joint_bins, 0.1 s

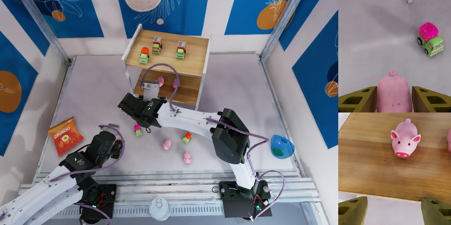R joints 61 118 99 -41 53 54, 350 51 177, 84 -11 -53, -13 -99 1, 52. L joints -38 36 17 -29 -18 -20, 198 219 78, 68 -13 -72, -20 -98 -1, 31. Camera -110 -11 850, 50 0 -87, -2 -100 -1

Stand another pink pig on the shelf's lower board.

132 123 122 120 128 140 144 133 130 133 127 132 131 72
